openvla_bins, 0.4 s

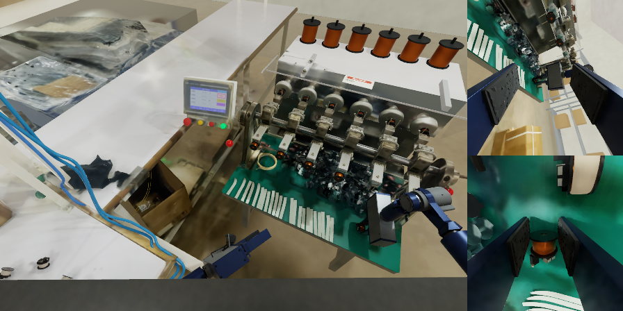R 497 277 843, 12 51 85, -21 85 -48, 29. L 81 237 659, 83 -38 42, 29 -36 -89, 56. Base. Camera 849, -2 -65 -76

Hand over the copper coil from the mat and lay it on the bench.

124 121 112 129 128 127 51 128 128 128 128 128 128 165 128 128 128
